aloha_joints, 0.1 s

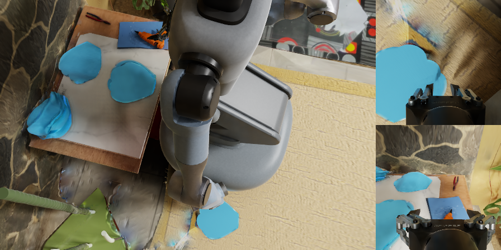R joints -111 80 30 123 7 -14 -2, 300 -199 467, 81 13 -57, 14 -99 -3, 103. L joints 69 -62 61 -35 -136 -13 4, -134 339 19, 0 0 -100, 71 -70 0, 40. Camera -81 477 1690, 9 -26 -96, -95 -31 0
[1.207, -1.077, 1.063, -0.603, -2.381, -0.219, 0.068, 0.38, -1.941, 1.391, 0.522, 2.143, 0.129, -0.251, -0.034, 1.00]

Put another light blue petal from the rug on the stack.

[1.205, -1.086, 1.062, -0.586, -2.381, -0.214, 0.072, 0.39, -1.941, 1.391, 0.522, 2.143, 0.129, -0.251, -0.034, 1.00]
